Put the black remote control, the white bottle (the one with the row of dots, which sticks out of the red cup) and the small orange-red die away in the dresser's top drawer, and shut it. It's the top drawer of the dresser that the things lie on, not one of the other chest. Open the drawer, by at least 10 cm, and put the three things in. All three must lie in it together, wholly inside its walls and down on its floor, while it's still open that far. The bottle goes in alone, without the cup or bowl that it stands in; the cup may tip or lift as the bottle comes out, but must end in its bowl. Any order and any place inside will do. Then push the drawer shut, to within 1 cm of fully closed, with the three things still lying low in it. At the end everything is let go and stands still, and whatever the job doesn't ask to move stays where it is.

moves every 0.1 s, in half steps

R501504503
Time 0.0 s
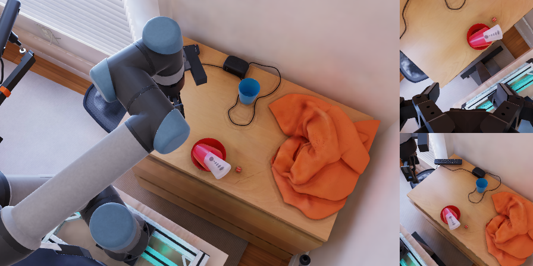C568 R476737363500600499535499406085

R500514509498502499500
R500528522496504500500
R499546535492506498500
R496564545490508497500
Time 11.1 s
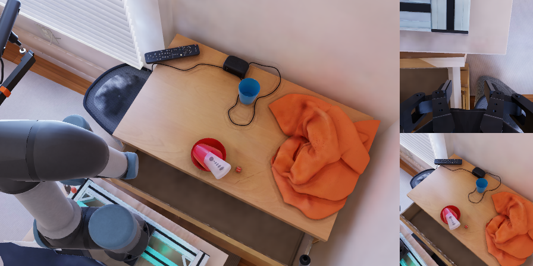C568 R405839361501600499413501549049

R523410540502536501526
R523406540502542501525
R524406538502542501512
R514440527502526501500
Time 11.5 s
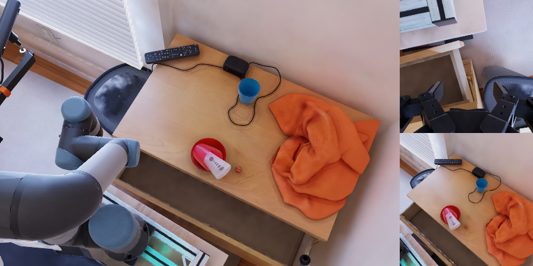C568 R409824367500600499428501569075

R505472513500512500500
R498498504
R499496502
hold
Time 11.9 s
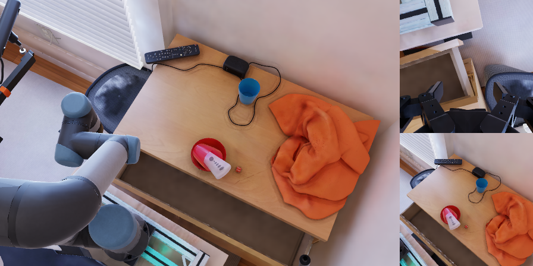C568 R410822368500600499429501571075

hold
hold
hold
R503496512
R511490543502506501500
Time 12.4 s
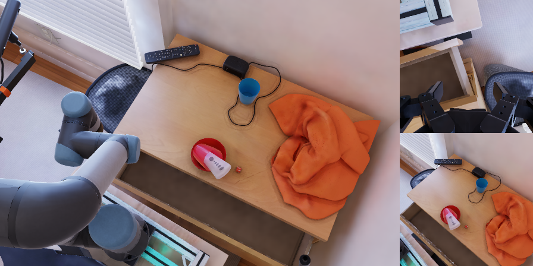C568 R410821370500600499430501571075

R524482585501512498500
R538474625501520498500
R553472658501526498500
R567474683501532498500
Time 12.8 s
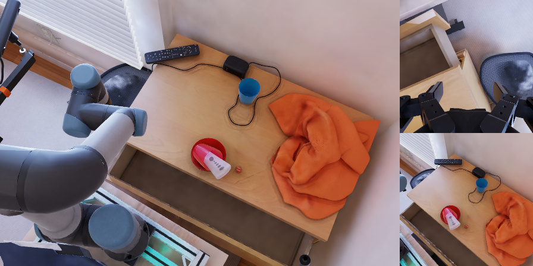C568 R417817393501600500439501579075

R580482698501534498500
R594490702501534498500
R602500698501536498500
R606510686501536498500
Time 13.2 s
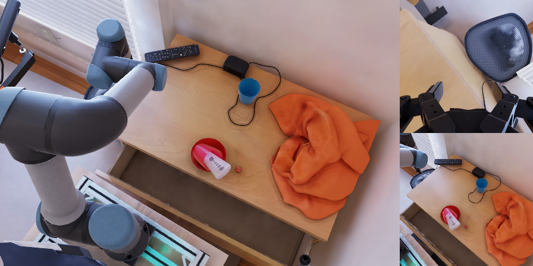C568 R434815429502600501458500591075

R605520670501534498500
R599524645501528498500
R588526618499524497500
R567524583498518499500
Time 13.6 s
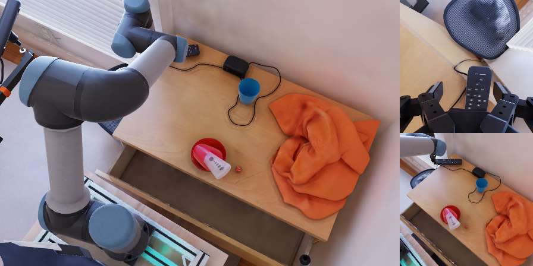C568 R450819455503600501474500597075

R544518552498512499500
R521510521
R506504505
hold
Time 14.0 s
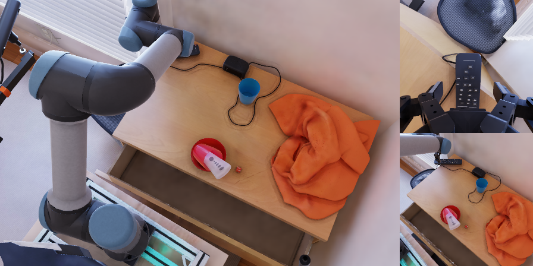C568 R454820460503600500478501598075

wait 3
R501512498500502500500
R500522500
R500530500
R500532500
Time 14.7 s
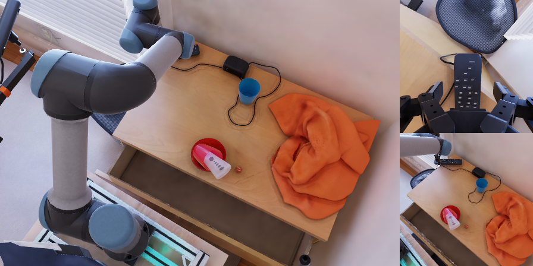C568 R454823460504600500479501598075

R501532498
R501532498
R501526498
R501524498
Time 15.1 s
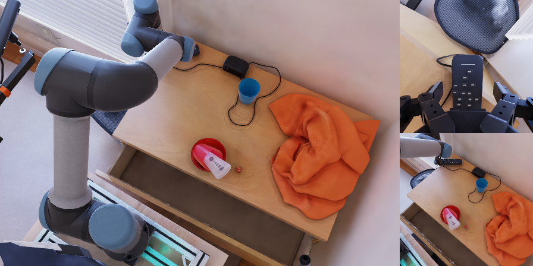C568 R455828460504600500479501598075

R499518497
R499516497
R499508497500502500460
R499502497500502500460
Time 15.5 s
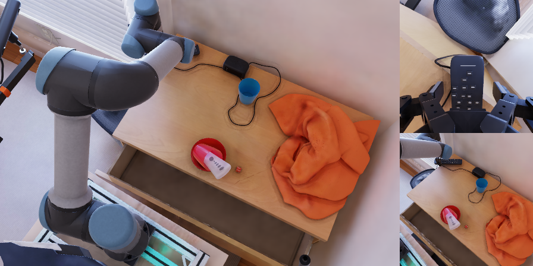C568 R455830460504600500480501598065

R499498497500502500460
R499496497500500500460
R499496497500500500460
R501494498500500500460
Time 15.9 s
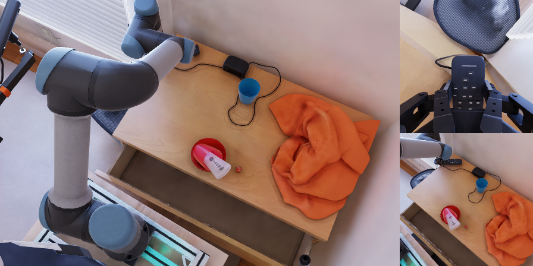C568 R455830460504600500480501598044

R500492500500500500460
R500490500
R500482500
R500476500
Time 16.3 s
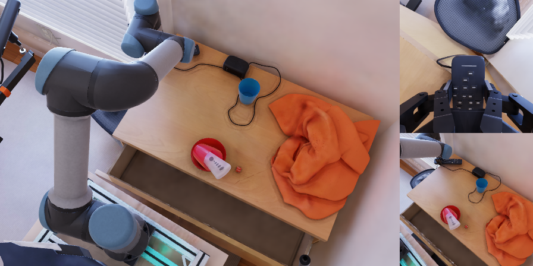C568 R455829460503600500480501598044

R499460502
R501446503
R511424477
R520410450
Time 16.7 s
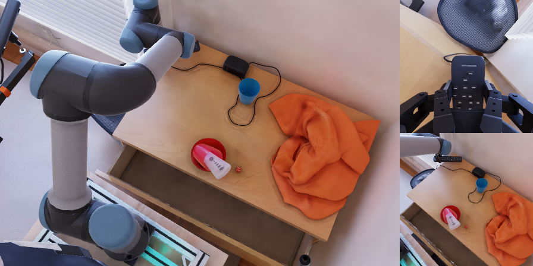C568 R455821459503600499480501598044

R527402431
R527402431
R526404428
R527404426
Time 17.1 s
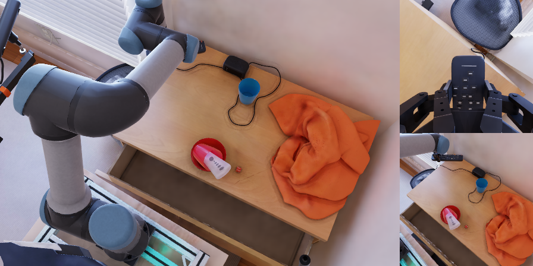C568 R460802444504600500480501598044

R527406426
R526406428
R526406428
R526406428
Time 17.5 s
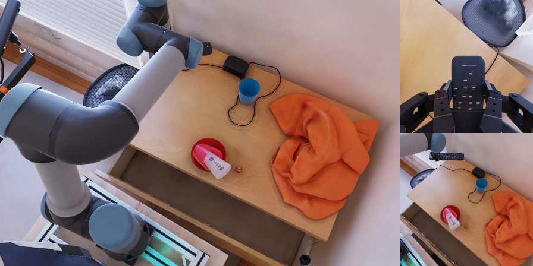C568 R465785431504600500480501598044

R527408426
R525408425
R525408425
R524408427
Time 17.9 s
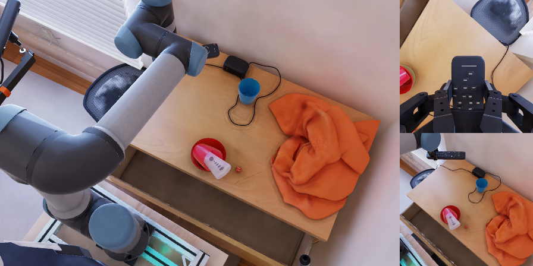C568 R470771420504600500480501598044

R515440454
R507472481
hold
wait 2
R507502495
